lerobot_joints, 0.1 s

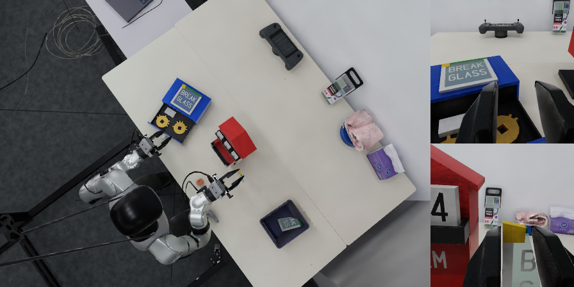R joints -37 -16 19 -48 31 57 -52, 343 -85 264, 99 -2 14, -2 -100 6, 21. L joints 34 18 4 -47 -18 3 4, 226 202 142, 100 1 -2, 1 -100 0, 27. Camera 229 -99 1504, 9 12 -99, 80 -60 0
{"right_j1.pos": -36.9, "right_j2.pos": -15.8, "right_j3.pos": 18.6, "right_j4.pos": -47.6, "right_j5.pos": 31.2, "right_j6.pos": 57.1, "right_j7.pos": -52.0, "right_grip.pos": 25, "left_j1.pos": 34.0, "left_j2.pos": 17.6, "left_j3.pos": 4.4, "left_j4.pos": -47.1, "left_j5.pos": -17.7, "left_j6.pos": 3.1, "left_j7.pos": 4.1, "left_grip.pos": 33}

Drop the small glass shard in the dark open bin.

{"right_j1.pos": -32.1, "right_j2.pos": -20.4, "right_j3.pos": 11.6, "right_j4.pos": -45.0, "right_j5.pos": 31.8, "right_j6.pos": 51.3, "right_j7.pos": -46.6, "right_grip.pos": 9, "left_j1.pos": 34.0, "left_j2.pos": 17.6, "left_j3.pos": 4.4, "left_j4.pos": -47.1, "left_j5.pos": -17.7, "left_j6.pos": 3.1, "left_j7.pos": 4.1, "left_grip.pos": 34}
